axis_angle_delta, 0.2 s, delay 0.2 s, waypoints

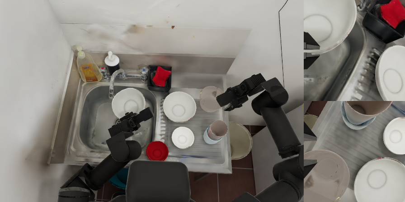R 499 -305 270, -2 23 -97, 86 50 10, 32. L 434 102 198, 54 -20 -82, -75 -55 -36, 5. Camera 43 15 1332, 39 2 -92, 6 -100 1

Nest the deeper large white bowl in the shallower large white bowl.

right position: 0.0 0.0 0.0; rotation: 0.08 -0.66 0.75 0.7; gripper: 3.3
left position: -0.2 -9.2 7.5; rotation: -0.14 0.09 -0.99 22.3; gripper: 0.0
